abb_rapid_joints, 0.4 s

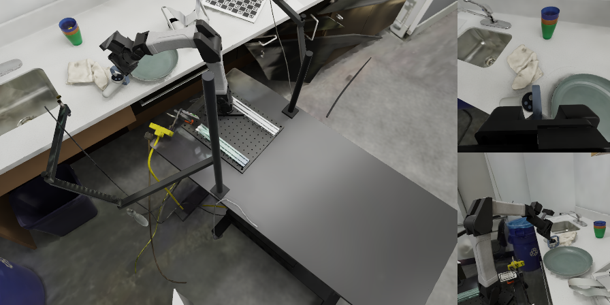R joints -96 97 81 -33 17 21, -78 -426 95, -35 -59 -73, -84 54 -3, 16. Camera 869 -22 1208, -45 2 -89, 2 100 2
MoveAbsJ [-96.0,97.2,81.2,-33.1,16.6,21.4], vmax, fine, tool0;
g_MoveTo 16.4;

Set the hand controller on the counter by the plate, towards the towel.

MoveAbsJ [-96.1,98.4,78.2,-28.9,15.4,19.8], vmax, fine, tool0;
g_MoveTo 0.0;
